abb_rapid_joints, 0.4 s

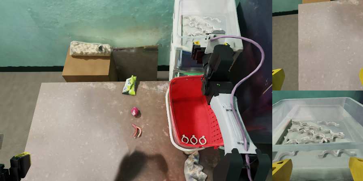R joints -2 127 113 1 7 -6, 661 -293 275, 96 -16 -22, -13 -98 13, 72. L joints 38 66 78 -69 26 34, 250 350 284, 66 -5 -75, -7 -100 1, 94. Camera 153 -1 864, 46 -2 -89, -1 -100 1
T_ROB_R: MoveAbsJ [-1.9,126.9,112.9,1.0,7.2,-5.8], vmax, fine, tool0;
T_ROB_R: g_MoveTo 71.6;
T_ROB_L: MoveAbsJ [37.8,65.5,77.9,-69.1,26.4,33.6], vmax, fine, tool0;
T_ROB_L: g_MoveTo 93.8;

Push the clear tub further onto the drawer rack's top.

T_ROB_R: MoveAbsJ [-1.9,130.7,116.9,-2.3,6.7,-5.6], vmax, fine, tool0;
T_ROB_R: g_MoveTo 72.5;
T_ROB_L: g_MoveTo 93.9;
